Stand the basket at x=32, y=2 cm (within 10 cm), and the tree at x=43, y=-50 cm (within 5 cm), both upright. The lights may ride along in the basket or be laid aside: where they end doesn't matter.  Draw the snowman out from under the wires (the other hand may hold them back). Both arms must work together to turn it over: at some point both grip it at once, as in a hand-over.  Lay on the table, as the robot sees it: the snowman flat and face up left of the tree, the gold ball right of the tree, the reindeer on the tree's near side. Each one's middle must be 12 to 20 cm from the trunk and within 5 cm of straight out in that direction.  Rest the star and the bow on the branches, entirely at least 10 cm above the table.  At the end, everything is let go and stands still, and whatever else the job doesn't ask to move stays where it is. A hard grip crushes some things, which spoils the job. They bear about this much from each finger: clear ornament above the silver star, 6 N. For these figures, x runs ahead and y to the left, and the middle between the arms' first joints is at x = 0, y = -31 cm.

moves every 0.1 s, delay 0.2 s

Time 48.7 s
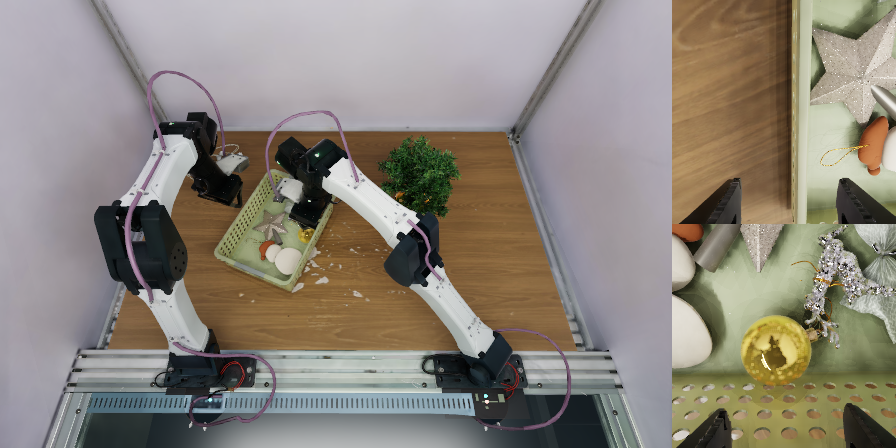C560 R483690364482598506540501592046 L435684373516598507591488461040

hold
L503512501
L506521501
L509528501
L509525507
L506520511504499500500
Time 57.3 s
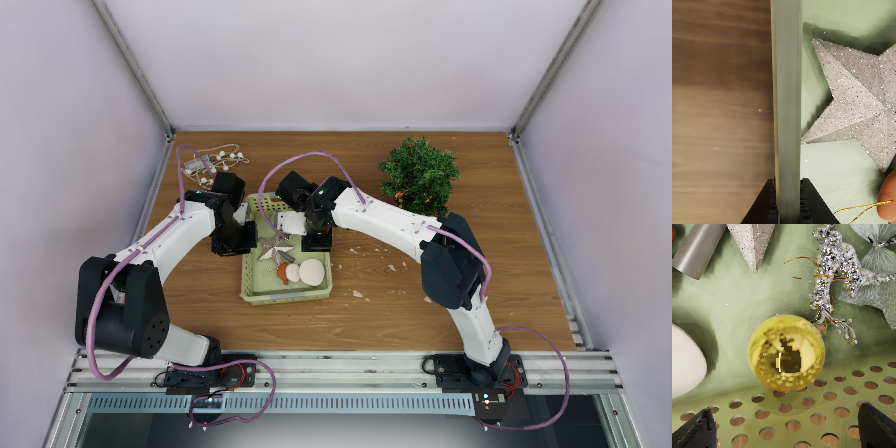C560 R486695355488596525499475597058 L444699347509599513599490510006

R501507508502507490500
R502506506502506491500
R507507502501505490500
R507505502500505491500
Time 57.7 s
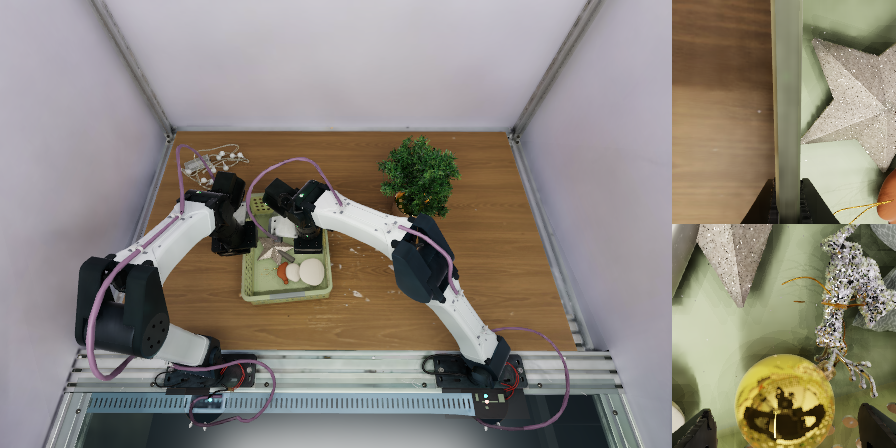C560 R484703358498597525500475597058 L444699347509599513599490510006

R506502503501505492500
R506502502501504492500
R507503501501504492500
R506503501500504492500
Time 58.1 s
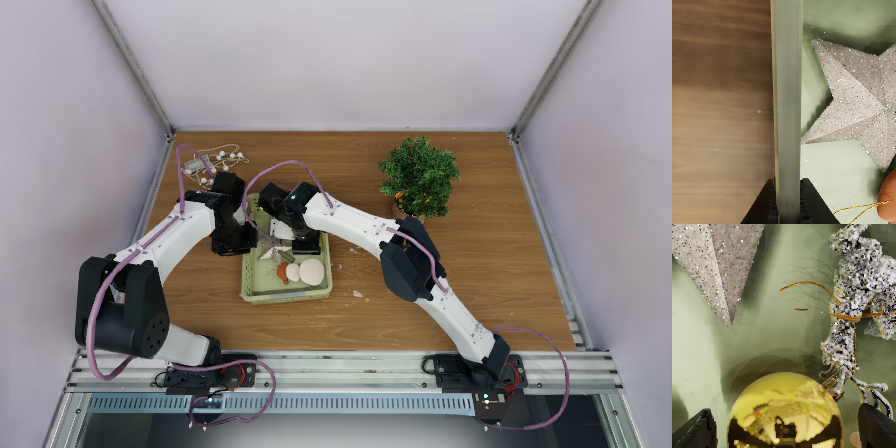C560 R484707359506597525501475597058 L444699347509599513599490510006

R506502501500504493500
R506498500500503495500
R508496498501502496500
R507493498501502497500
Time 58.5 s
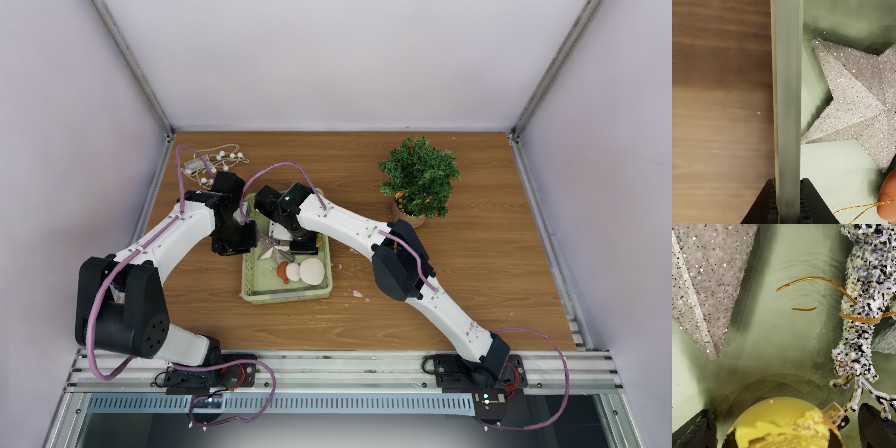C560 R484709360511596525502475597058 L444699348509599514599489509006

R506493498501502497500
R506493498
R504494499
R502494500
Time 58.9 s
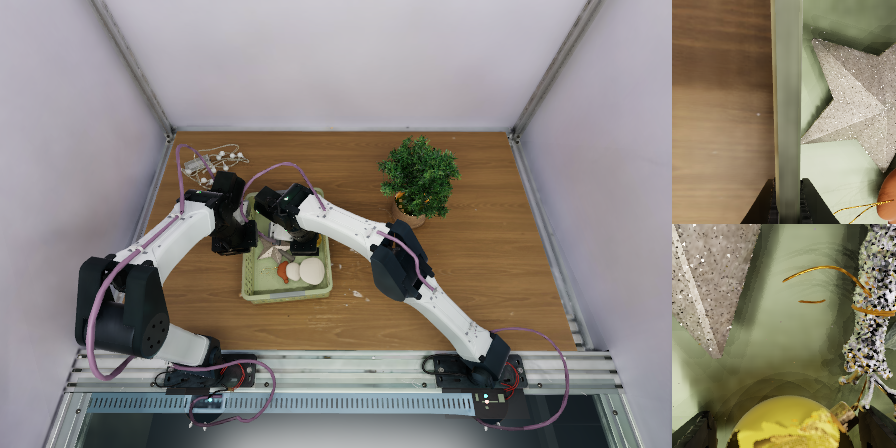C560 R485710360513596525503475597058 L444699348509599514599489509006

R500496501
R499498501
R499498501
R498498501
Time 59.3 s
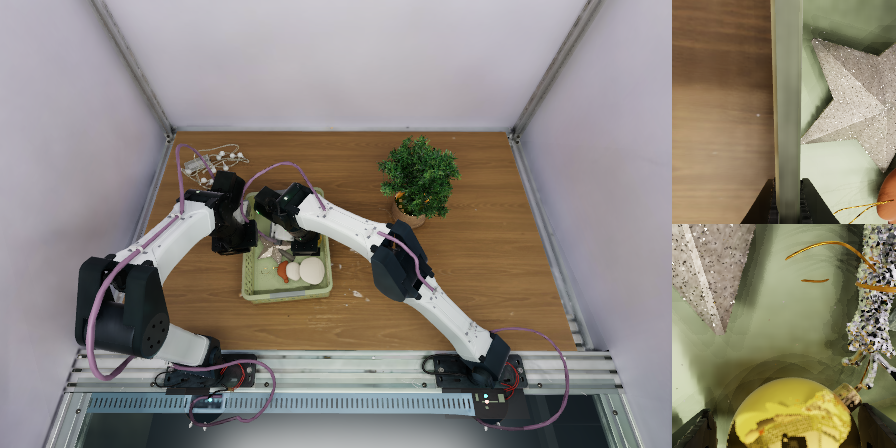C560 R486708359515596525503474597058 L444699348509599514599489509006

hold
hold
hold
R500502500
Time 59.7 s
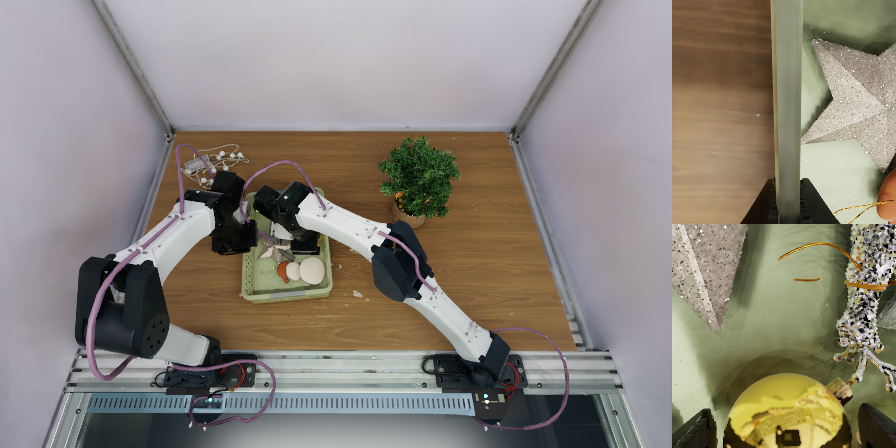C560 R485707360515596526503474596058 L444699348509599514599489509006

R500502500
R500502500
R500502500
R500502500
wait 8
R501501499500499500484
R501501499500499500484
R501501499499500500489
hold
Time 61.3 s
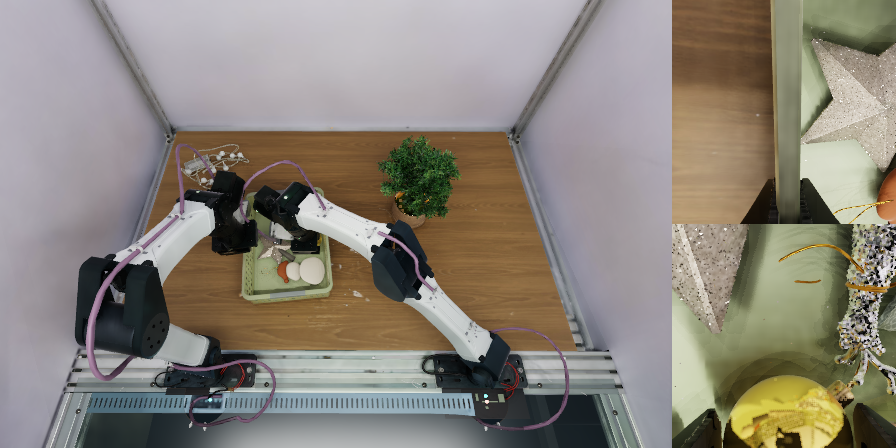C560 R485708359515596526503474596050 L444699348509599514599489509006

hold
hold
R501499500500500500506
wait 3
R501484497500499506500
R501470494500498512500
R500462492501497515500
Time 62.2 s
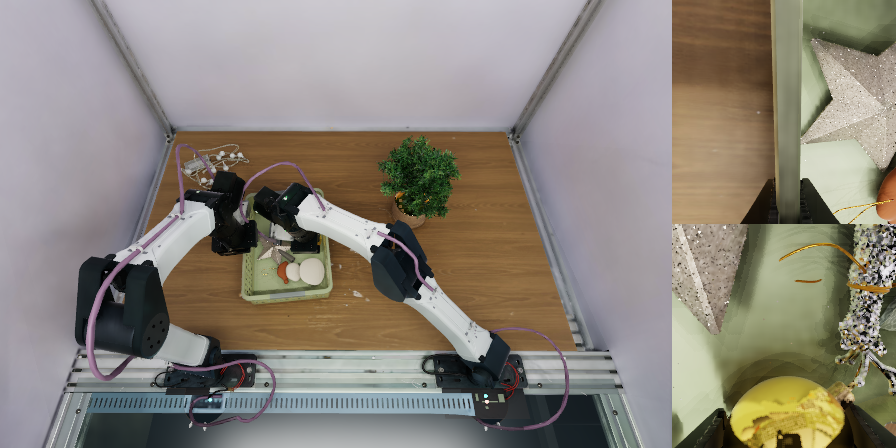C560 R485708359515596525503474596047 L444699347509599514599489509006

R494448496503497521500
R491440500505497524500 L497500501
R491445502504498523500 L497500501
R496447500504498525500 L497500501
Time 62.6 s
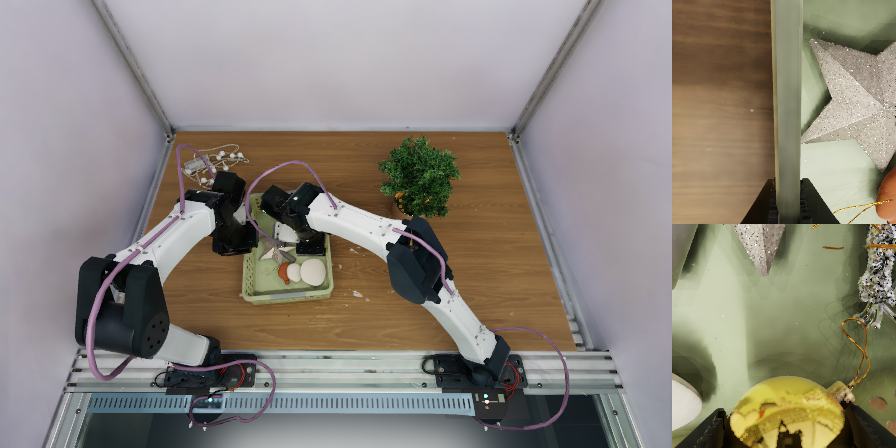C560 R488701354506597523503476597047 L445699347511599513599488509006

R500449497504498526500 L497500501
R501462497503498521500 L497500501
R510467496503504517500 L498500501
R517476496502509514500
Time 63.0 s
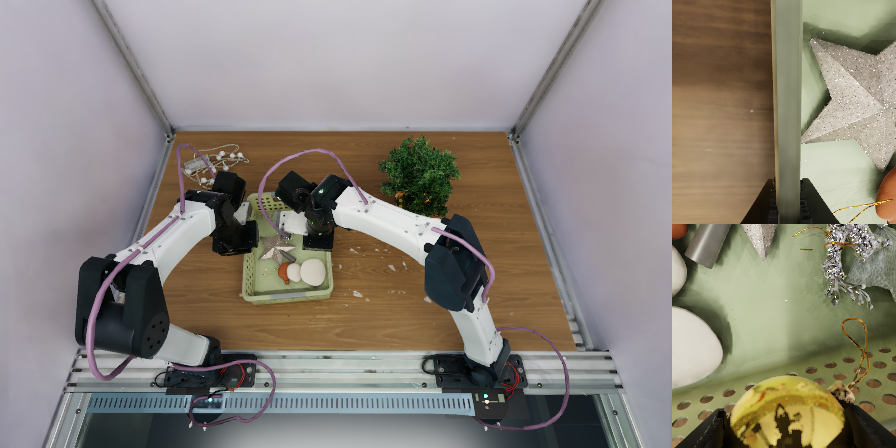C560 R490689351488596524506476597047 L445699347510599513599488508006

R523487492500511511500
R528487492499513511500
R528485494500514512500
R531487493500515512500
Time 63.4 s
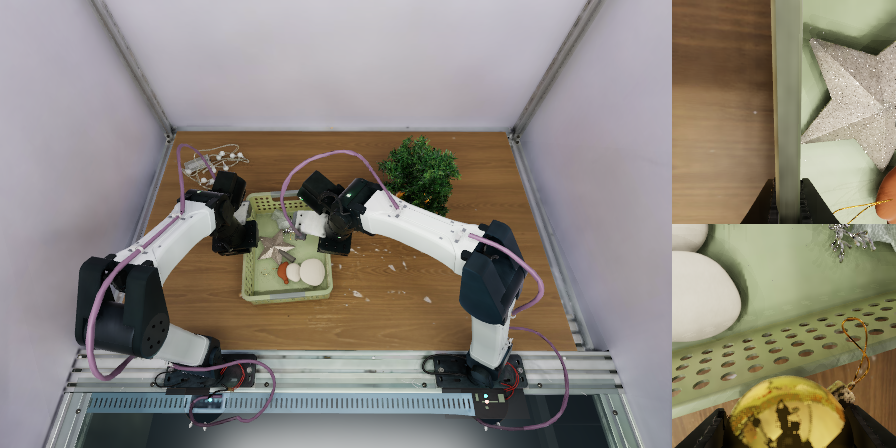C560 R499686347483595524513478597047 L445699347510599514599489508006

R520488497501512511500
R520489497501512511500 L496494500
R522491496501513511500 L493488501
R531495492500514510500 L490482501
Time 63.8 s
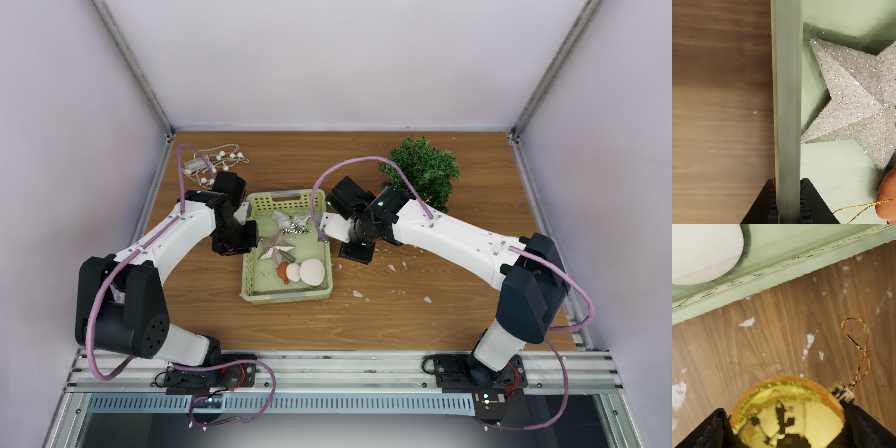C560 R510685343481595524525481595047 L445699347510599514599489508006

R522491496501512509500 L491482501
R520490497501512510500 L483485500
R522492496501512510500 L476490498499503500495
R532498491499514509500 L468492498498503500495
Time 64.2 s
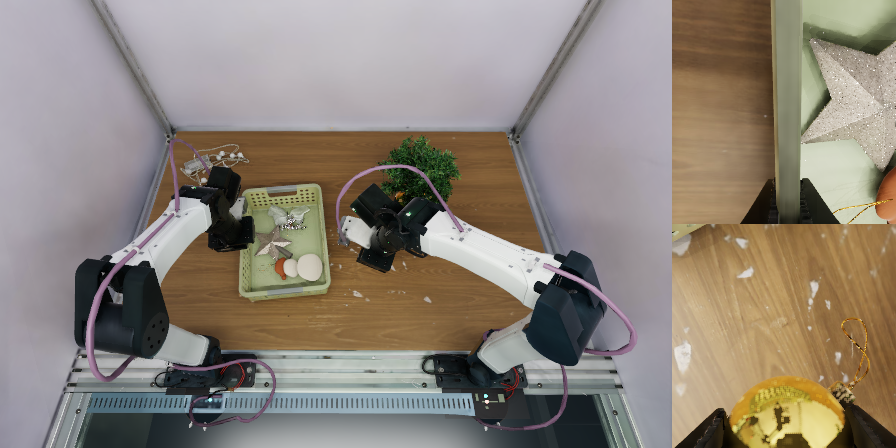C560 R521685339480595525536483592047 L443696349509598515599489510006

R523494494500511508500 L477492498499504499495
R522492496500511509500 L478493500499505499495
R525496494499512509500 L477495500499506498495
R535501491498514508500 L469496501498506498495
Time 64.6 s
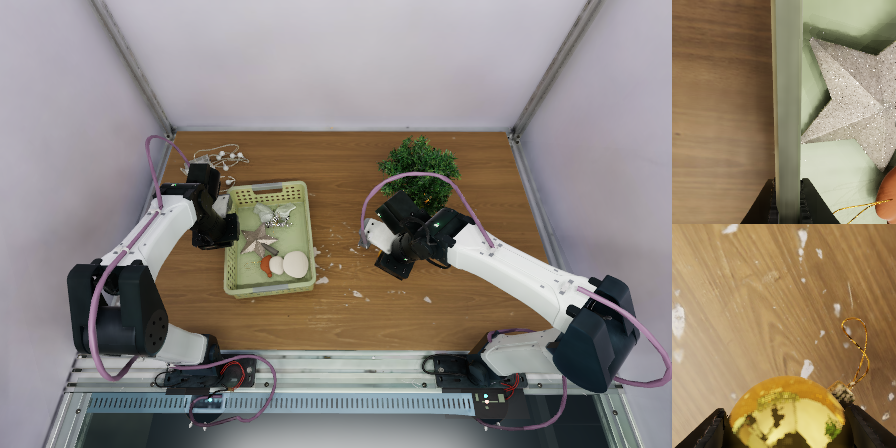C560 R531685335478594527547486587047 L433694350507599515599491511006

R525498494499511507500 L477497500498505497495
R524496499499511507500 L479500500497506497495
R527500502497512507500 L479501499497507496495
R537505502496514507500 L473501499496507496495
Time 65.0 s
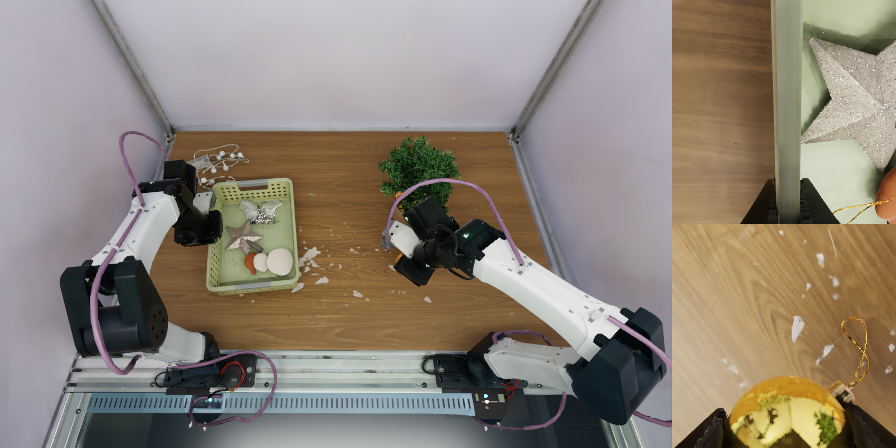C560 R541685333477593529557489581047 L423693351506598517599492511006

R541505504496514508500 L468502500497506496495
R538503507496512508500 L472503500497507496495
R537504510496511508500 L475505499497507495495
R523503507497506506500 L486504498497507495495
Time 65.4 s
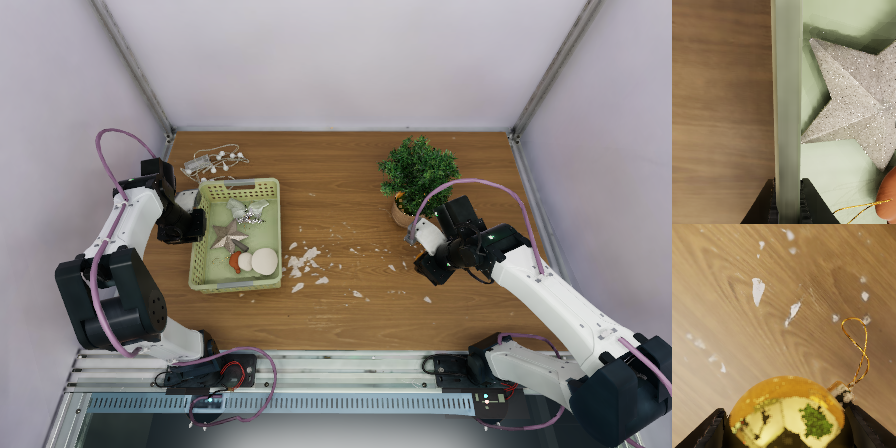C560 R554687334477593529571496570047 L413693352505599516599493509006

R522504507497506507500 L492509498497506494495
R525505508497506507500 L497513498498505494495
R534507511496510508500 L496518498498504494495
R526506509497507506500 L497515499498503495495
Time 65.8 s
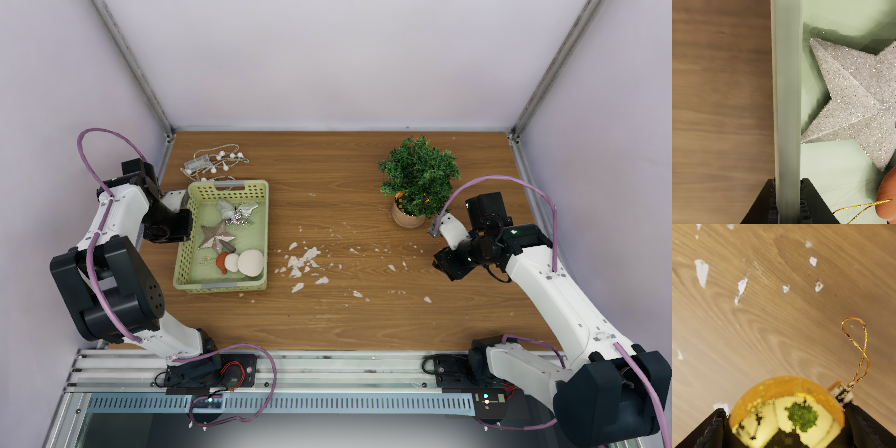C560 R565688336476592530580501560047 L406694353506599515600493506006

R523506509498505507500 L501512498499502495495
R525504511498506507500 L506509496498503495495
R534505514498510508500 L506508496498502495495
R526502513499507506500 L506508495498502495495
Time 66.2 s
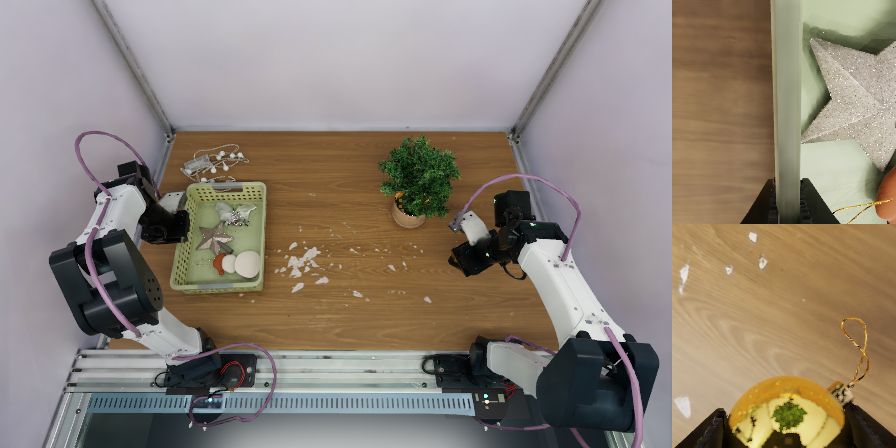C560 R575691338476593529587507550047 L403696354507599515600493505006

R523498521501506506500 L505508495498502495495
R523495531503507506500 L505508495497502496495
R525495535503509506500 L505507494497501496495
R523498544504509505500 L504504495498501497495
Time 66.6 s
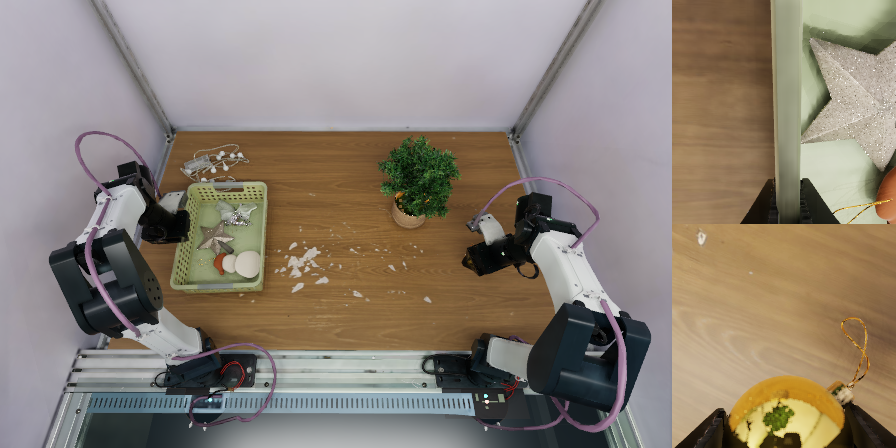C560 R585695339475593525591515538047 L404697354508598515600491504006

R514499551505506504500 L503502496
R510498557506506504500 L502500497
R508499561506506503500 L501499498
R505499561506507503500 L501499498
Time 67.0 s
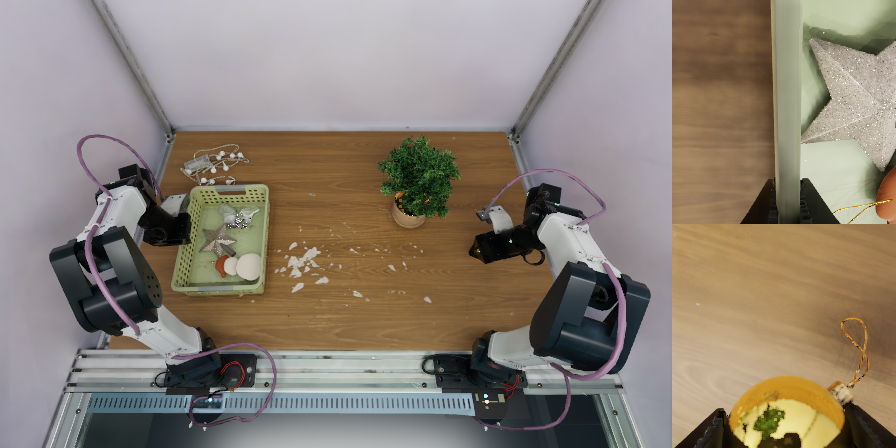C560 R591698348473593524593519530047 L405699353511598514599489503006

R502499563506506503500 L501499498
R501497550506505503500 L501499498
R502499547505505503500
R501501544505505503500
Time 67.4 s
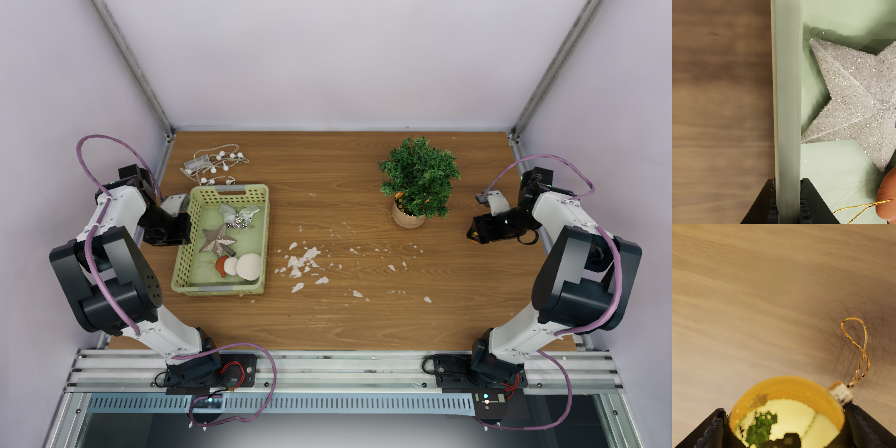C560 R593702361473593525594521526047 L405699353511598514599489503006

R500502546505505502500
R498502542505504502500
R498501536505503502500
R499500531505502501500
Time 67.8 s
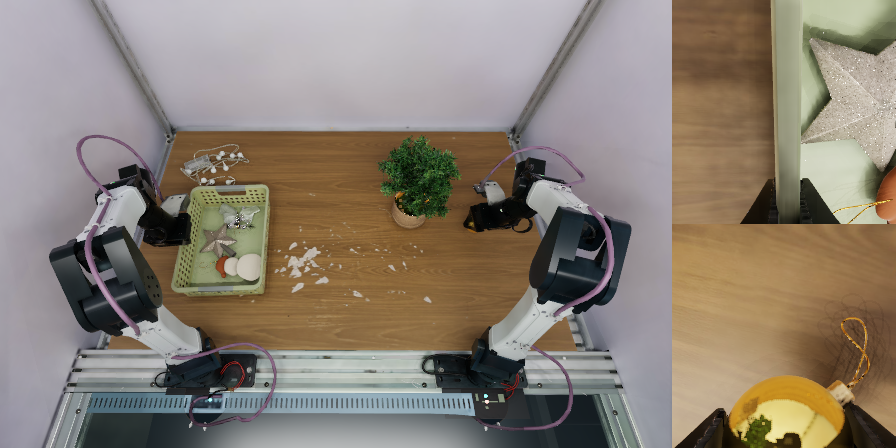C560 R593705370473593525595522522047 L405699353511598513599488503006

R499501528505502501500
R498501526505501501500
R498500525505501501500
R499499525506501500500
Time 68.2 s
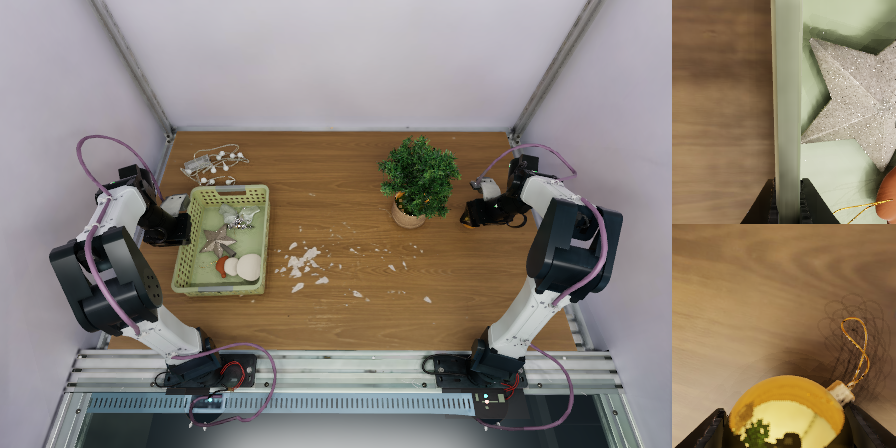C560 R593708375472593526595523520047 L405699353511598513599488503006

R499498525506501500500
R499498525506501500500
R499498522505501500500
R500498519504501500500
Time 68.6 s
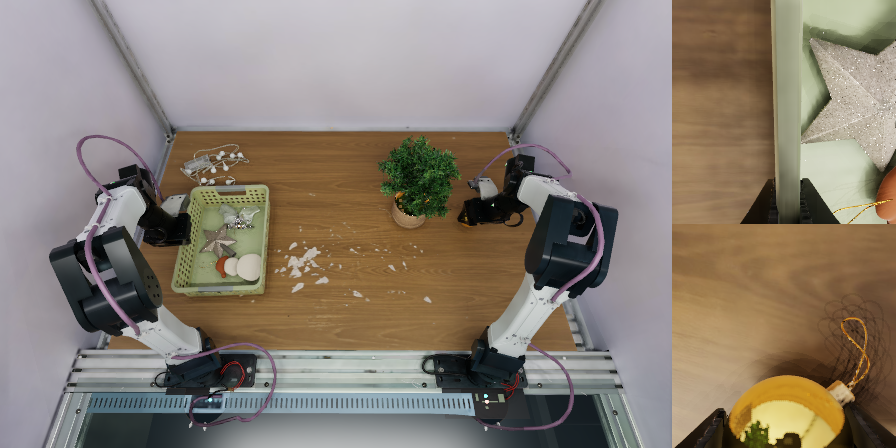C560 R592709377472592527595523520047 L405699353511598513599488503006

R500498516503501500500
R500498515503501500500
R500498515503500500500
R500499514503500500500
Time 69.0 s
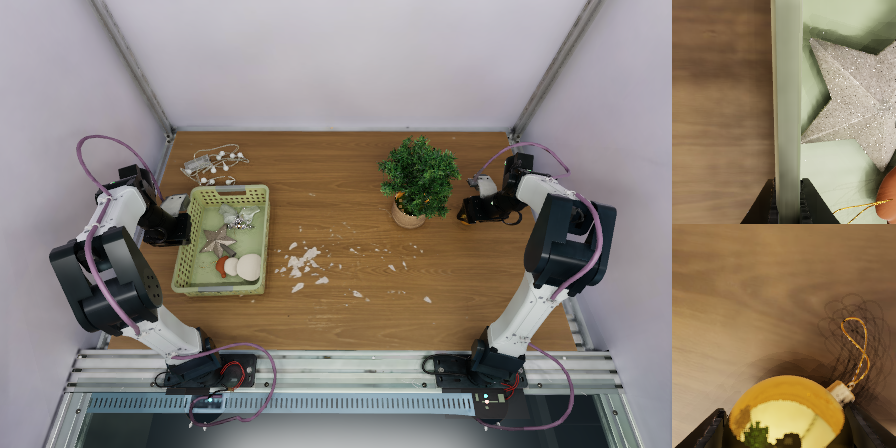C560 R592709379472592528595522520047 L405699353511598513599488503006

R500499513
R500499508
R500499504
hold
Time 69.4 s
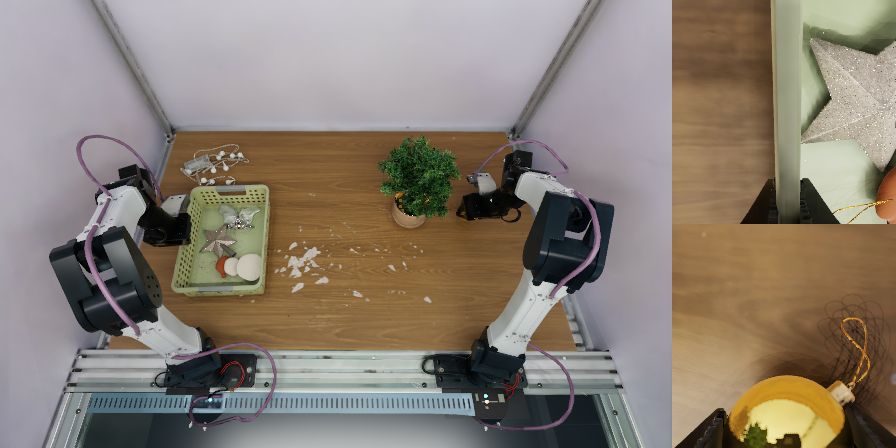C560 R592709382473592529595522521047 L405699353511598513599488503006

hold
hold
R500499500500500500517 L500500500500500501529
R500499500500500500517 L500500500500500501529
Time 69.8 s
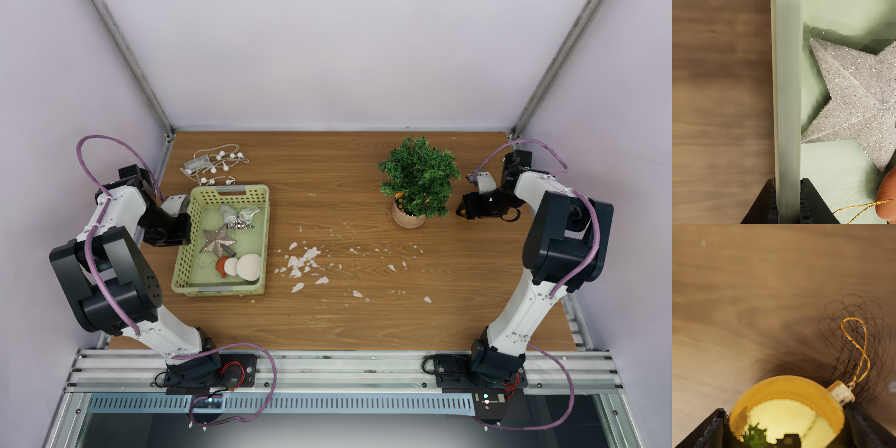C560 R592709382473591530595522520047 L405699353511598513599488503006

R500499500500500500514 L499500500500500501524
L498502499
L498503498
L498503498
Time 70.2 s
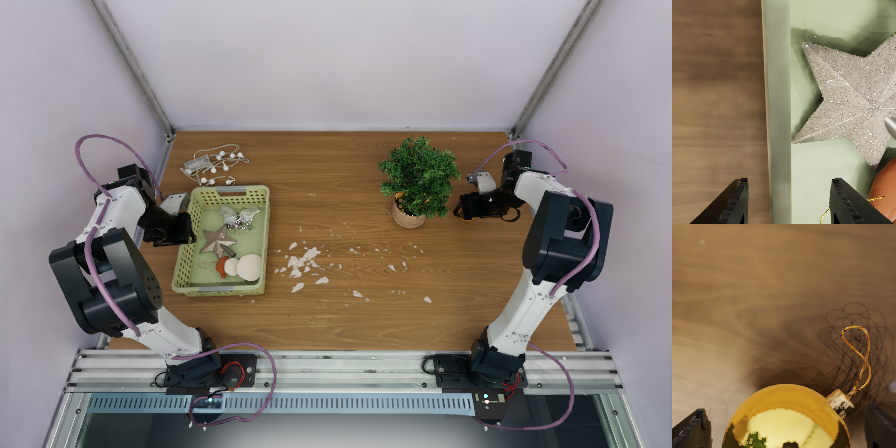C560 R592709382473591530595522520063 L405698353512598515599487503034

L498488498
L497473498
L496458500
L496462501
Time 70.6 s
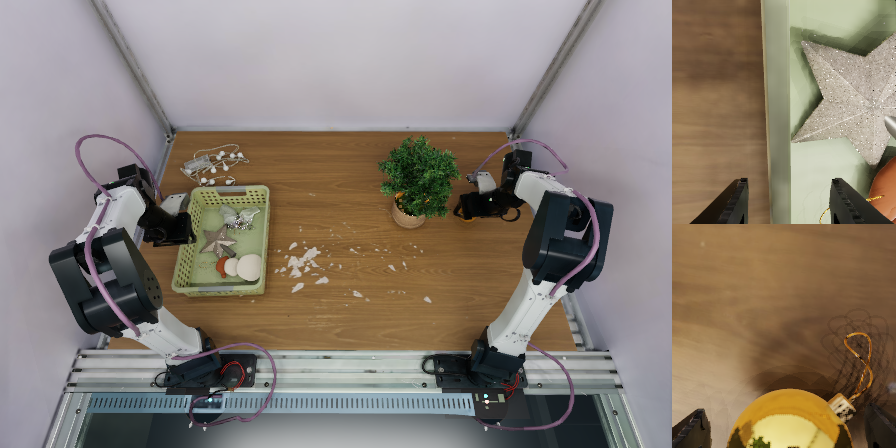C560 R592709382473591530595522520063 L405697353513598514599487503034

R506480493 L499460499499498502500
R512462485 L502460495497497501500
R517454477506502499500 L506468498496489501500
R520450471513504497500 L510477502496482501500
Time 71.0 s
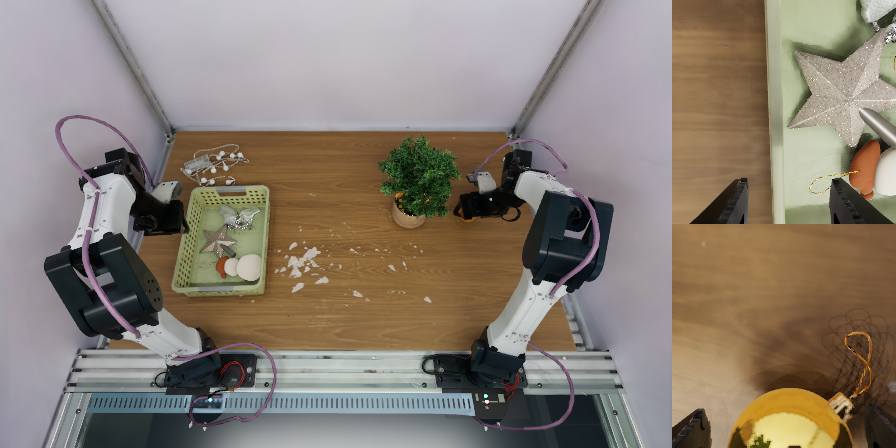C560 R592709382472592529595522520063 L405685354512598515599488503034

R522457466519505496500 L515494502494476501500
R519471464521505497500 L517501505494473501500
R518479469523504497500 L515502509496470503500
R519480474525504496500 L514504511497469504500
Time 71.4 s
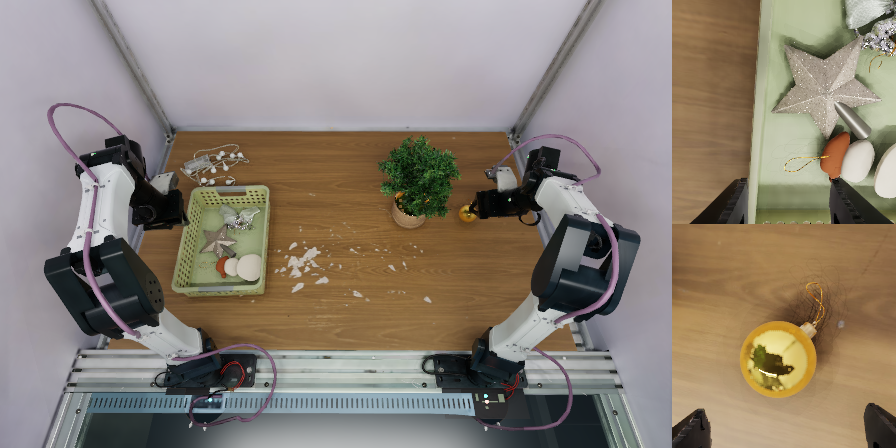C560 R598694374478588541597517517063 L408679354510599513598488518034

R519477477527504495500 L513506512497468504500
R519473479529504494500 L512507514497468504500
R519473479529504493500 L511509515497467504500
R518473479529503493500 L511510517497467504500
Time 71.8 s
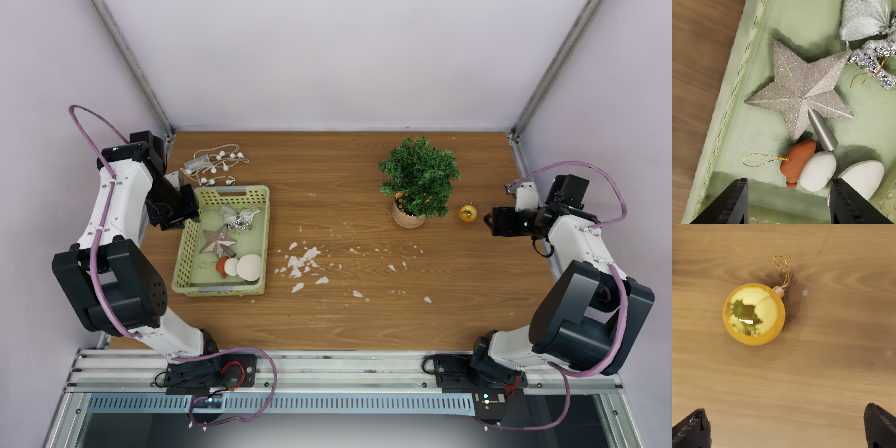C560 R604689364485578560599511511063 L414680356506599511590490543034

R512481488521501495500 L511509518498467504500
R505488496514498496500 L512507519499468505500
R500495502508496498500 L512507519499468505500
R498502501504496499500 L512507518499468505500
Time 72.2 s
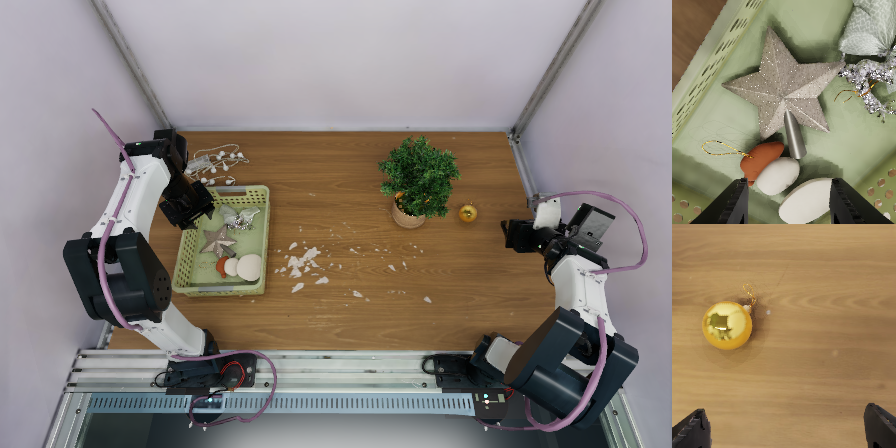C560 R610682357494563577600503505063 L420682358502600506574494567034

R497505499503497499500 L512508517498468505500
R498506498 L512508515497468505500
R499506498 L512508514497468505500
L513508512496468505500
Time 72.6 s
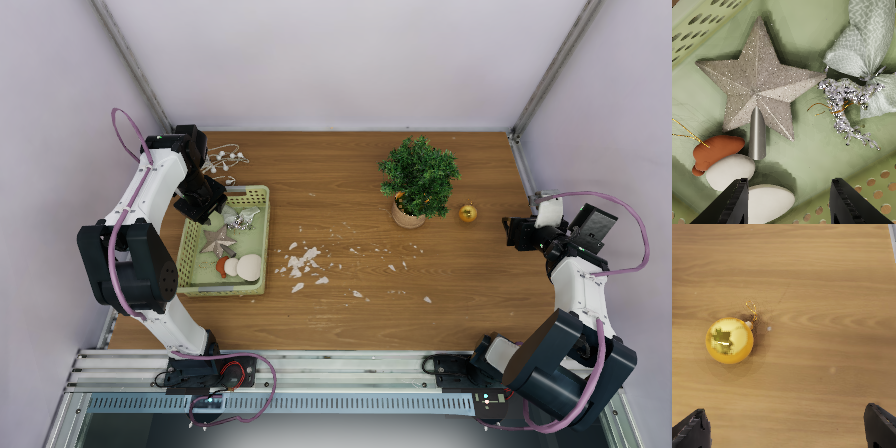C560 R609680358492560580600502508063 L425684362498600505553497584034

R501498500 L513508510496468505500
L513509509495468505500
L513509509495468505500
L514509508495468505500
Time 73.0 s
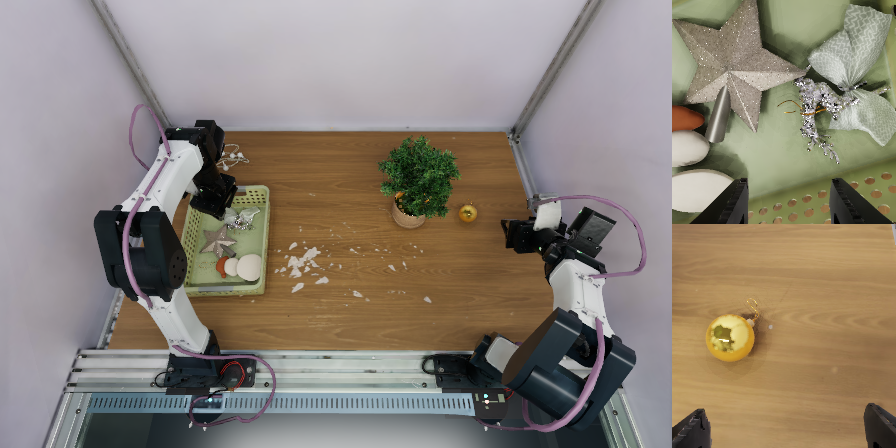C560 R609681358492559581600501509063 L430685366496600502531499595034

L513509507495470505500
L511508505495474505500
L508508503495477505500
L504506501495484505500
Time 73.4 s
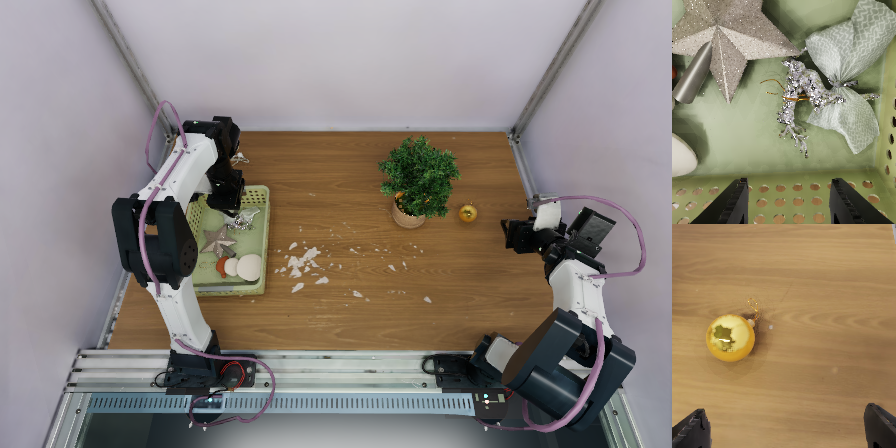C560 R609681358492558581600501509063 L436687370495600497500503600034

L504506500495486505500
L505506500495488505500
L506507501496487504500
L506507501496487504500
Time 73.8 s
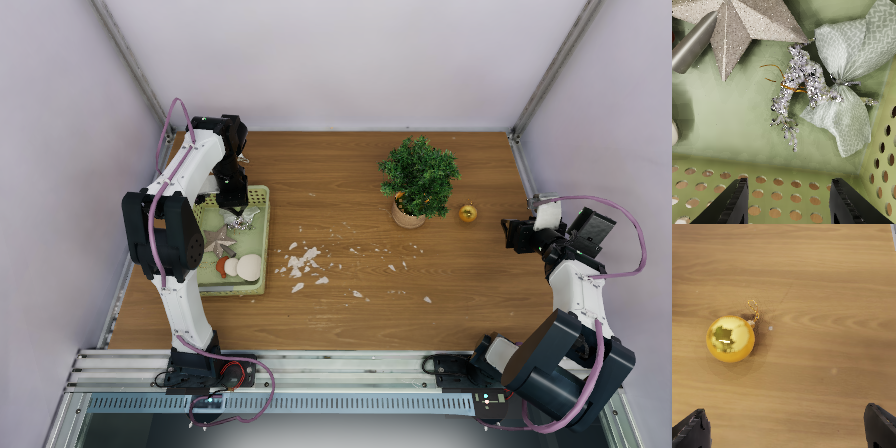C560 R609681358492558581600501509063 L438688371495600494483505598034

L505507500496489504500
L503506499496493504500
L502505498496496503500
L500505497496498503500
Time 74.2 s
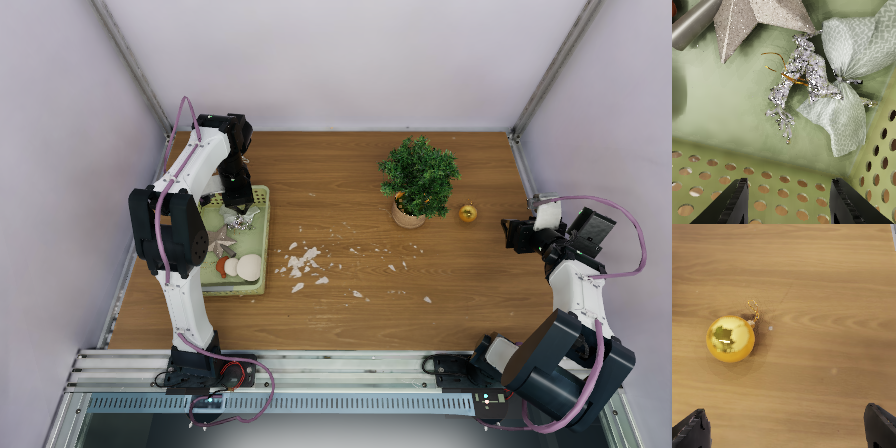C560 R609681358492558581600501509063 L440689372495600493472505596034

L500504497496499503500
L500505498497500503500
L500505498497500503500
L500505498497501503500
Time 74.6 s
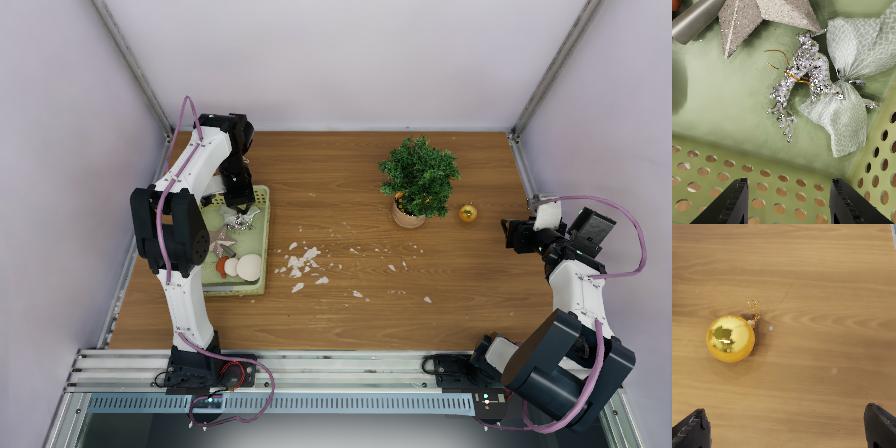C560 R609681358492558581600501509063 L440689372495600492469506595034

L499503498498501502500
L498500499
L498499500
L498499500
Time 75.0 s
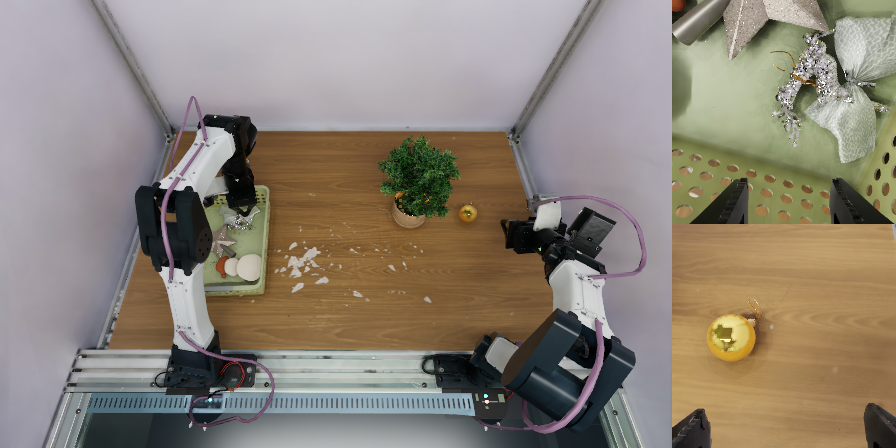C560 R609681358492558581600501509063 L441690371493599489470508595034

hold
hold
hold
L500514498
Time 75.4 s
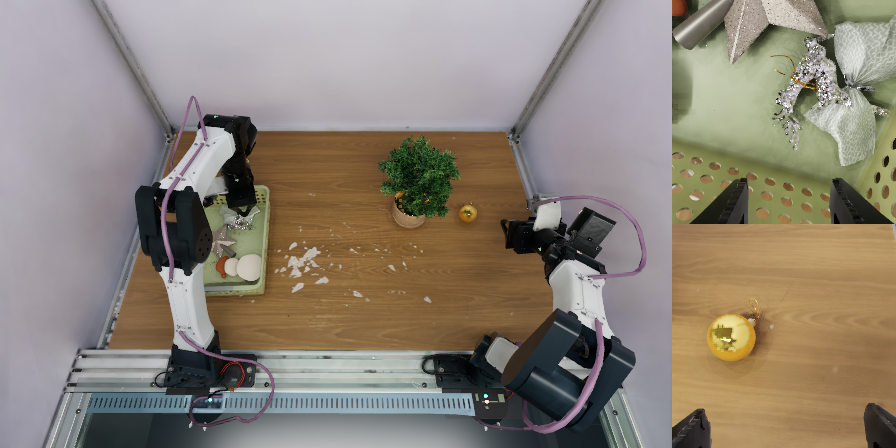C560 R609681358492559581600501509063 L440690371492599489470508595034

L500526496
L501535495
L501532498502501500500
L502524504505501499500
L501519506506501499500
L501516504505501499500
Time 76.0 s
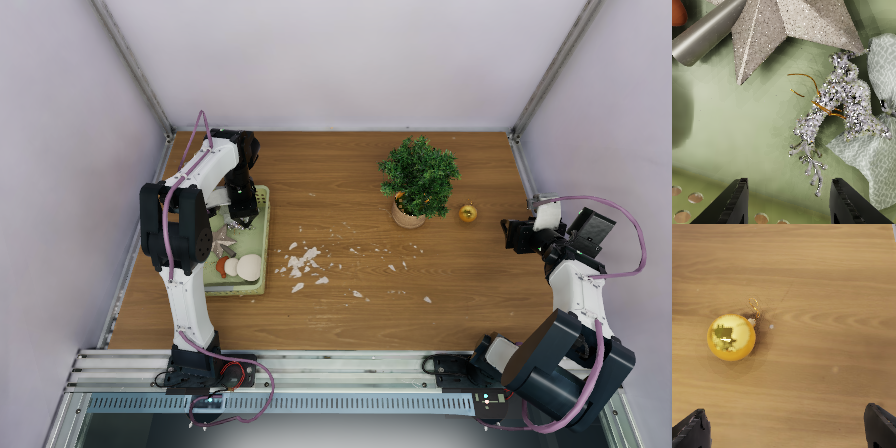C560 R609681358492559581600501509063 L440700368491598485470512594034

L501513504504501499500
L501511503504501499500
L500510502503501499500
L500512500
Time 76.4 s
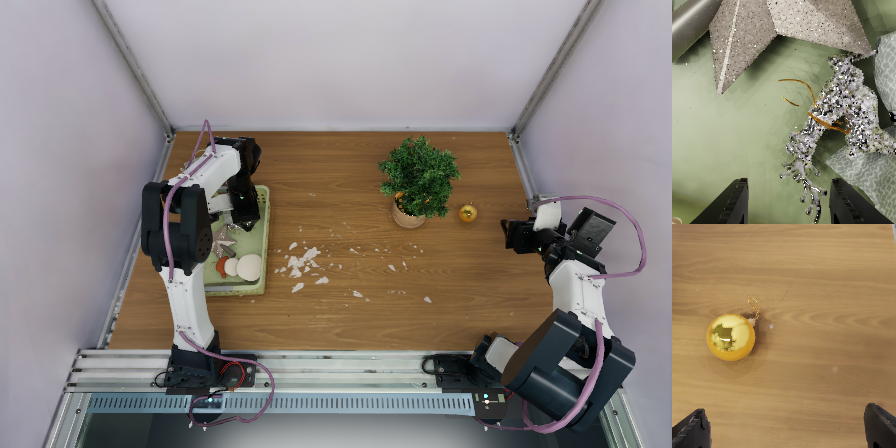C560 R609681358492559581600501509063 L440705369492599487470510595034

L500511500
L500509501
L500507500
L500505500
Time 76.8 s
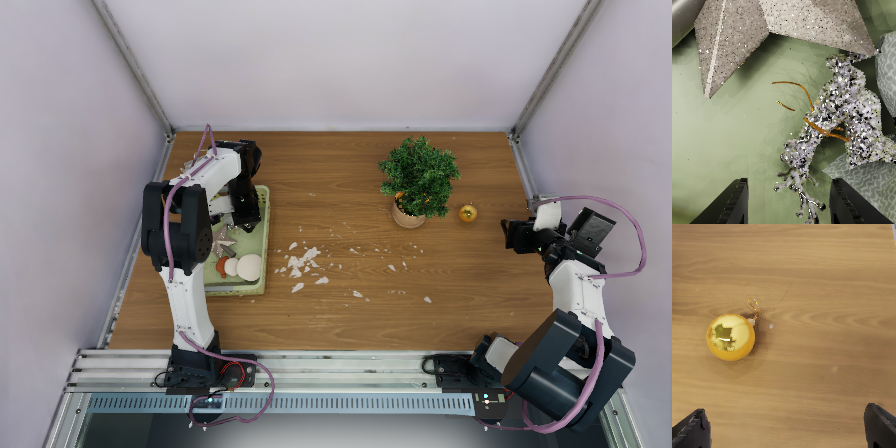C560 R609681358492559581600501509063 L440707369492599488470509595034

L500505499
L500505499
L500505498
L500503499
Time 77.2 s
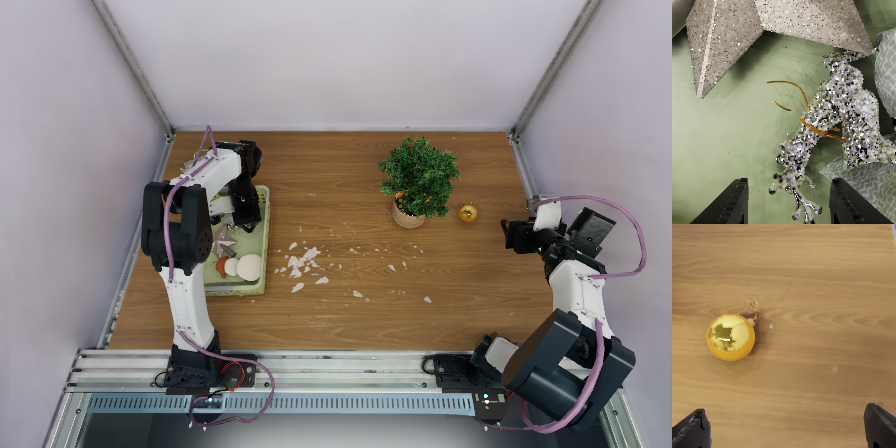C560 R609681358492559581600501509063 L440708369492599489470508595034

hold
hold
hold
hold
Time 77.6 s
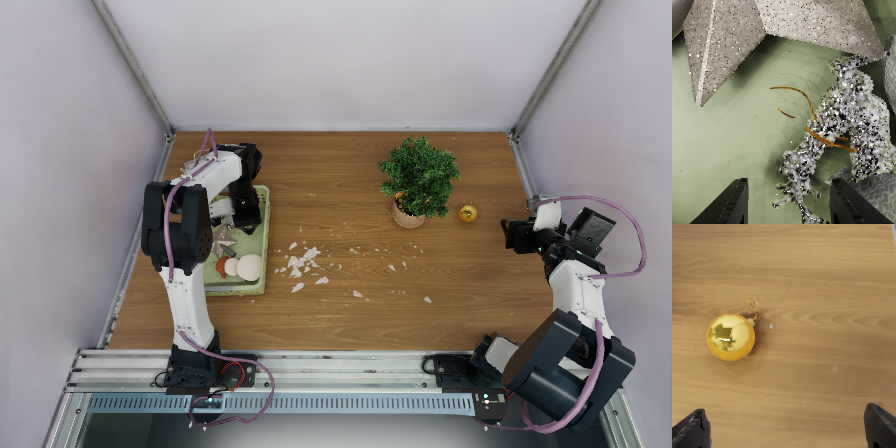C560 R609681358492559581600501509063 L440709369492599488471509595034

hold
hold
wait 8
L501500499500500500495
L500500499500500500495
